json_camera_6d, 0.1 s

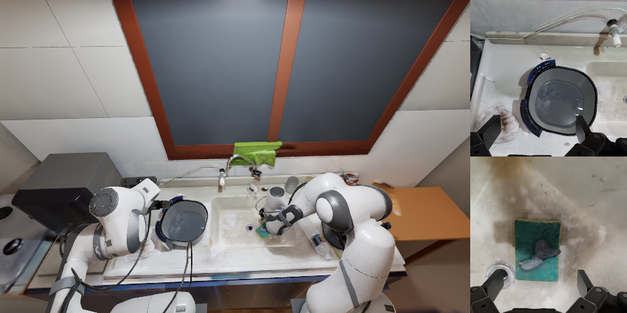R 196 411 1199, 0 70 71, 64 55 -54, 88. L -327 202 822, -3 26 96, 100 -4 4, 88. Camera 1134, 0 -70 -72
{"right": {"position": [0.196, 0.411, 1.199], "rotation": [0.767, -0.457, 0.451, 0.642, 0.546, -0.538], "gripper": 0.088}, "left": {"position": [-0.327, 0.202, 0.822], "rotation": [-0.053, -0.964, 0.260, 0.998, -0.044, 0.041], "gripper": 0.088}}

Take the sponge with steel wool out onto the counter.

{"right": {"position": [0.193, 0.414, 1.216], "rotation": [0.781, -0.449, 0.433, 0.624, 0.559, -0.546], "gripper": 0.088}, "left": {"position": [-0.327, 0.202, 0.822], "rotation": [-0.053, -0.964, 0.260, 0.998, -0.044, 0.041], "gripper": 0.088}}
